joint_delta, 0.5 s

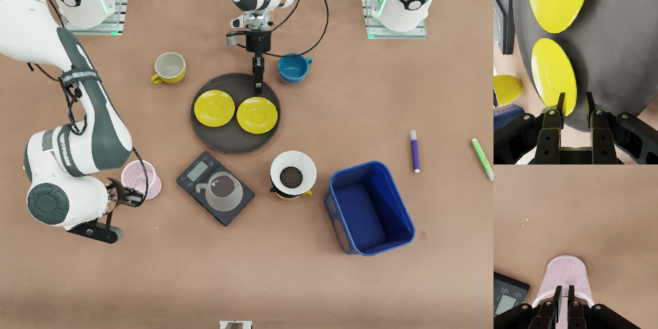R joints 19 52 -2 -63 9 98 29, 646 -283 116, -29 5 -96, -25 -97 3, 11. L joints -53 30 -19 -128 89 126 -58, 296 55 37, 74 2 -67, -67 0 -74, 26. Camera 880 28 1038, -32 -1 -95, -1 100 0

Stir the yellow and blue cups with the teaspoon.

R495502502502515497482489 L496517502510518488481501
